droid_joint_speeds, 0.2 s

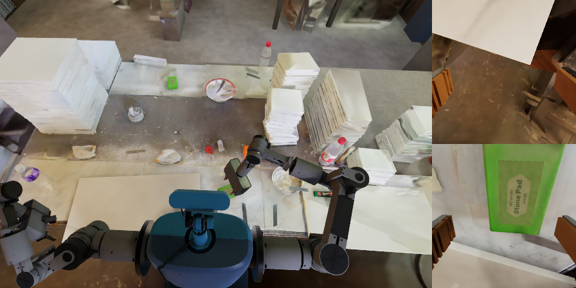R joints 24 71 -87 106 81 133, 301 -100 82, 1 25 -97, -90 -42 -12, 68. L joints -47 -35 -107 -92 138 75, 70 639 67, -18 -25 -95, -87 -41 27, 68. Camera -103 -46 1084, 53 2 -85, 4 -100 1

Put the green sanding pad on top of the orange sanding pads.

[-0.06, -0.02, -0.07, -0.06, -0.04, 0.05, 0.00, 0.00, 0.00, 0.00, 0.00, 0.00, 0.00, 0.00]
